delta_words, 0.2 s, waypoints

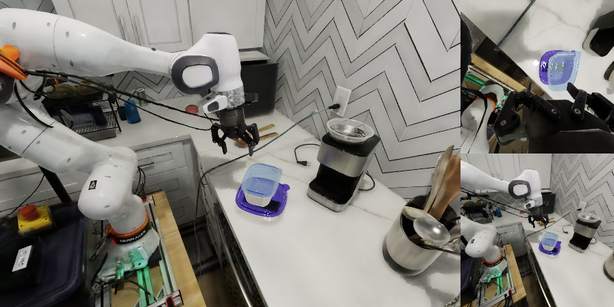R 18 387 547, 14 99 -5, 92 -15 -37, 87. Camera 593, -1 58 82, 100 2 0

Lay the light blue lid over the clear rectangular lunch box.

done
